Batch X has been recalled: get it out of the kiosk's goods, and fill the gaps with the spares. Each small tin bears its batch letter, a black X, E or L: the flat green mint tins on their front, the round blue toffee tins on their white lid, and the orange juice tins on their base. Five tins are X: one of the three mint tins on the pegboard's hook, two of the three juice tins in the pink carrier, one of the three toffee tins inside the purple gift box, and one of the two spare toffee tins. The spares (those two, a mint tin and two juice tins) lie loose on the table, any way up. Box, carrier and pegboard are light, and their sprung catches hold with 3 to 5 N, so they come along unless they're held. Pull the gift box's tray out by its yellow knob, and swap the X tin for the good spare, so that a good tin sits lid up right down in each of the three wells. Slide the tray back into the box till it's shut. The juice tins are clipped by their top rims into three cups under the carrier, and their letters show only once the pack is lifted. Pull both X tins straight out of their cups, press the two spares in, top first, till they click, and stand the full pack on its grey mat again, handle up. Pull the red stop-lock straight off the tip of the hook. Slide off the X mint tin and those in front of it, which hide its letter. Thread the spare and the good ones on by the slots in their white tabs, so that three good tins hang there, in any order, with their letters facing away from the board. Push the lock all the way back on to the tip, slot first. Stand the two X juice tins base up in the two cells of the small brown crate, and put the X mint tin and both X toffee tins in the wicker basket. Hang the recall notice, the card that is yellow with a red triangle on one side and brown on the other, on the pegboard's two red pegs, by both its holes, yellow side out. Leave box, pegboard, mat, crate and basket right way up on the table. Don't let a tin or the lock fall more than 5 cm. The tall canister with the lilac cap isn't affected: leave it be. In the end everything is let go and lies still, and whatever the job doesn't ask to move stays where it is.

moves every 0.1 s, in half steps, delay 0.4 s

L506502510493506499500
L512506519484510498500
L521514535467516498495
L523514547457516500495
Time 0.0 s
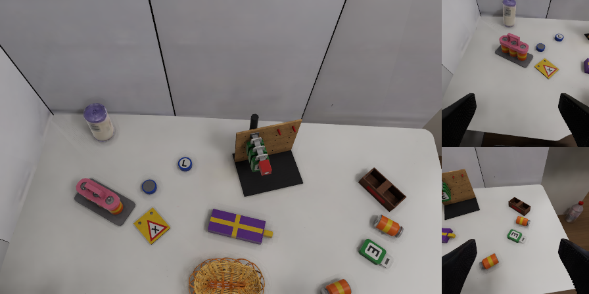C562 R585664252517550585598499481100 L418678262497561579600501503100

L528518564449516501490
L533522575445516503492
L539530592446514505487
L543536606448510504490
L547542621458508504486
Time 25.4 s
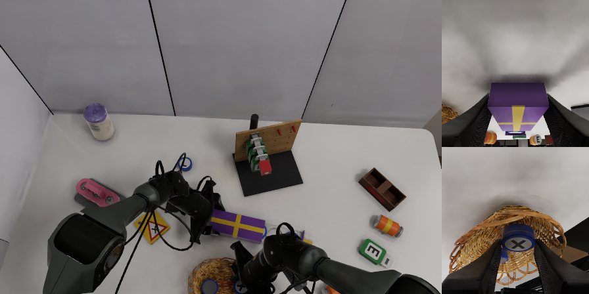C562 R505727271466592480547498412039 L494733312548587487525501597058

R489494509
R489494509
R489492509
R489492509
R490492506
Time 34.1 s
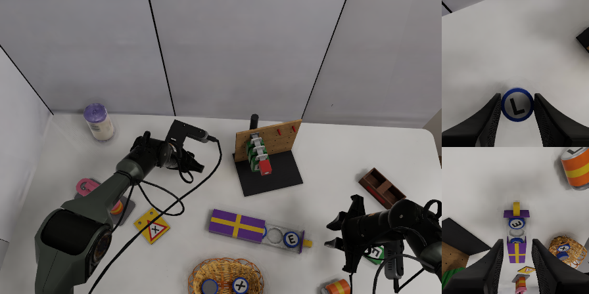C562 R557705296464593510473500404033 L469722353520592535588499453039

L611480390504566500490
L615482389503564501490
L618488387501564502490
L621490388501564502490
L623494394500564500490
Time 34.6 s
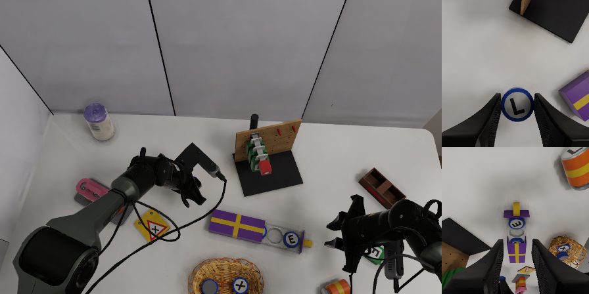C562 R557705296464593510473500404033 L479717334530592525563500422039

L628494401500566500490
L631504414500566500490
L633510424500568500490
L618518454500562500490
L601520478500556500490
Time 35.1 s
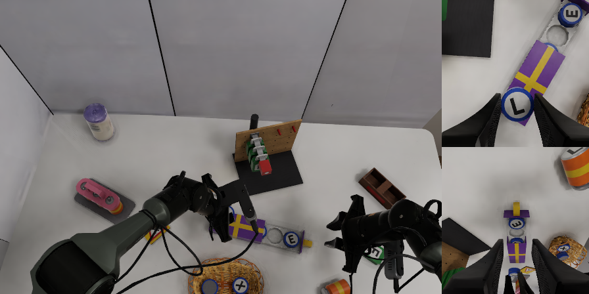C562 R557705296464593510473500404033 L502716312537592510524501403039

L567522501498540501490
L542522509498528501490
L522528506498516501490
L512532502499508498490
L506522500
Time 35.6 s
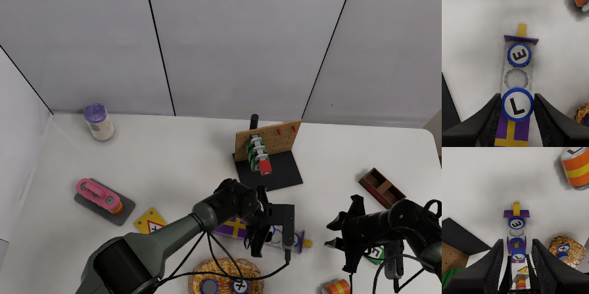C562 R557705296464593510473500404033 L526719304537593495483501401039

L504510500
L504504500
L504502500
L504502500
hold
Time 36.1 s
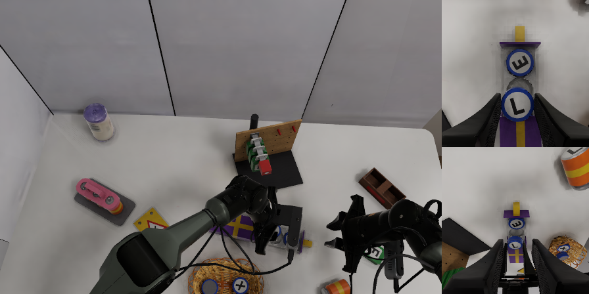C562 R557705296464593510473500404033 L529724304535593490474500403039

hold
hold
hold
hold
hold
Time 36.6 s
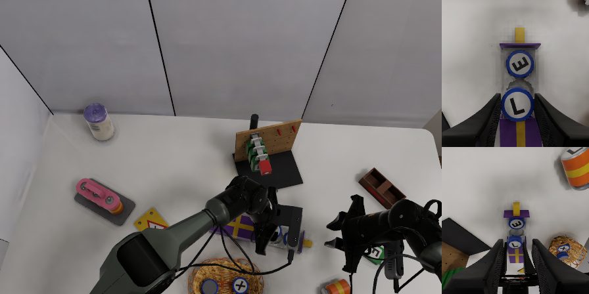C562 R557705296464593510473500404033 L530725304536593490474500404039

L512498487500502496490
L524498473499504492490
L521506477500504494490
L516510481
L506514493499502498490
L501516502500500500490
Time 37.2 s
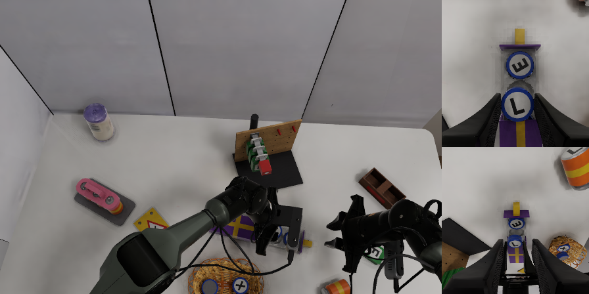C562 R557705296464593510473500404033 L530725304537592490474500404039

L499512503
L499506503
hold
hold
hold
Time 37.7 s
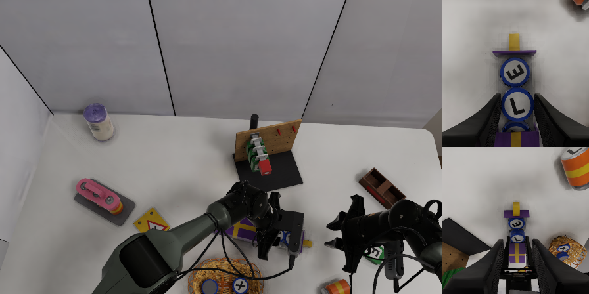C562 R557705296464593510473500404033 L532727302539591489473500404039

L496500502500500504490
L493504505500500506490
L495508504
L500510504501500502490
L501510502
L499512503
L498512501
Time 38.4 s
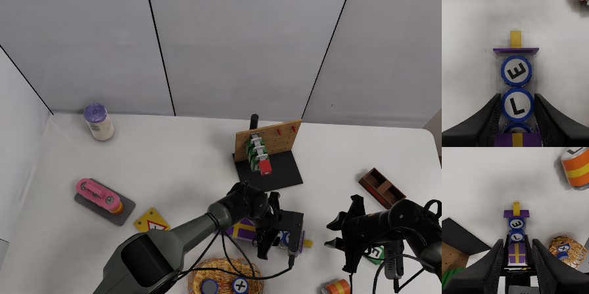C562 R557705296464593510473500404033 L532729302539592490473501404039

L500512500
L500512500
L500512500
L500512500
L498512501
L498512501
L497510499
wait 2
R496522500 L500500500500500500516
R491544499501498502500 L500500500500500500516
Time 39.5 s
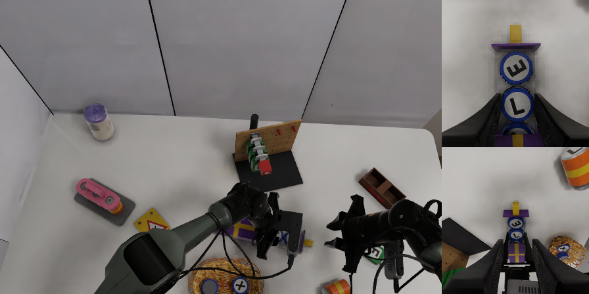C562 R557705296464593510473500404033 L532731302538592489473500404039

R487566501 L500500500500500500514
R484578504503496501500 L501492502
R483566507 L503488501
R483552507 L503488501
R488528507 L494464502
R491512504 L486438503
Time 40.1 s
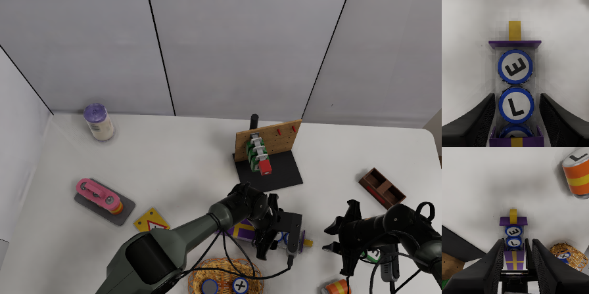C562 R557712295464593509475500403033 L531732302537592489473499404053

R493504503 L483420505
R494502502 L480416504
R494502502 L462428502496500502506
R494502500 L450434503496500500506
R494500502 L417448514496498495516
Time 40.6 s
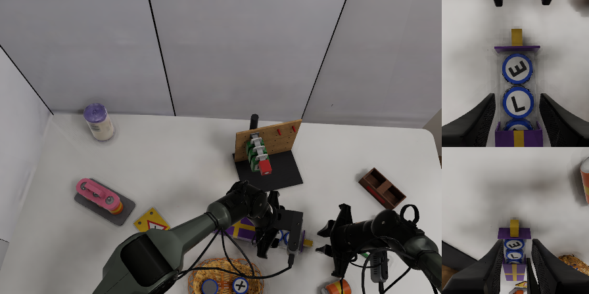C562 R555720295464593510476501403033 L532726303539592490473502404053

L391464525495498493513
L370482531494498491517
L362492532494498491511
L374504530496500491507
L389510525498500490500
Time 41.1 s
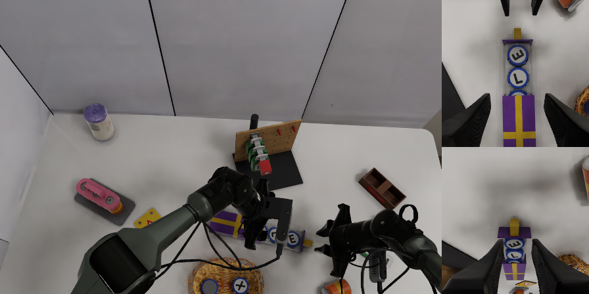C562 R555721296464593510475501403033 L524713305540591491474502404064

L429524516498500490500
L460536508497500493500
L493542499
L510546492
L511534491
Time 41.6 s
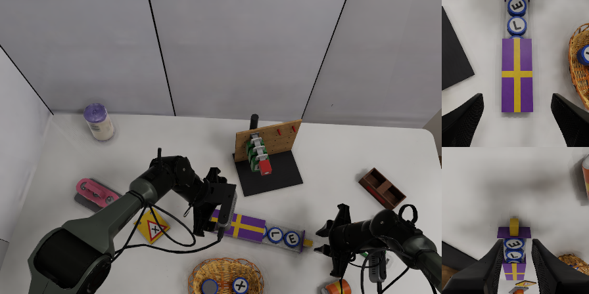C562 R555721296463593510475501403033 L495713312546588488476499403081

L509520490
L509510490
L506508489
L506508489
L506508489
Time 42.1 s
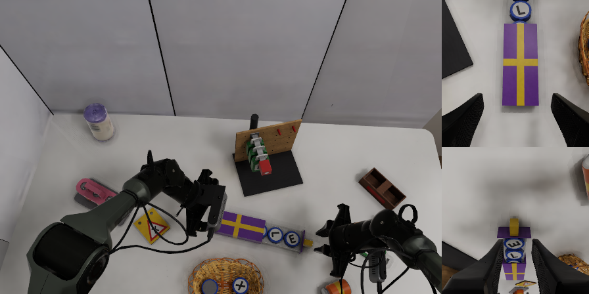C562 R555721296463593510475501403033 L492719314548587489477501403081

L505506491
L503504492
L500502496
hold
hold
hold
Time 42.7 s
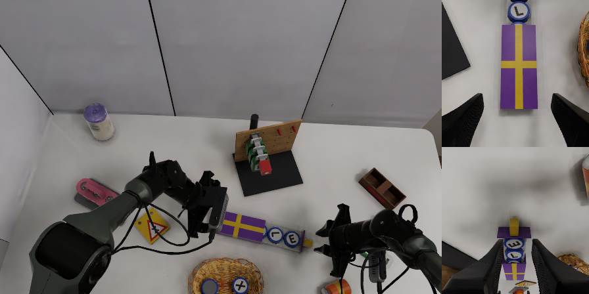C562 R555721296463593510475501403033 L493720313548587488476500403081

R494516502 L507518497
R490532506 L514536497
R485548510 L519552494
R484556513 L524560495
R484550513 L522552495
R486540512 L519544499
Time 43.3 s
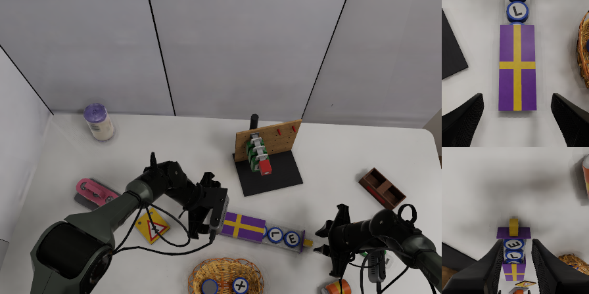C562 R554722296463592509475500403033 L494721312548587488476499403081

R493524505 L512526502
R498512501 L506512504
R500504500 L502502504502498499460
L502498504502498499460
R500504496 L502498504502500499460
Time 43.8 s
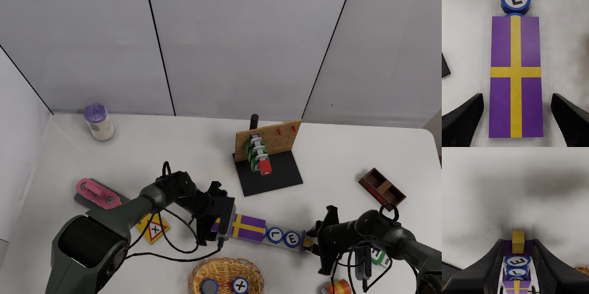C562 R551731298463593509475500403033 L498732311548587487476499403081

R502504495 L501498502502500499460
R502502495 L501498502502500499460
R501502493 L501498502502500499460
R501502493
R500502496
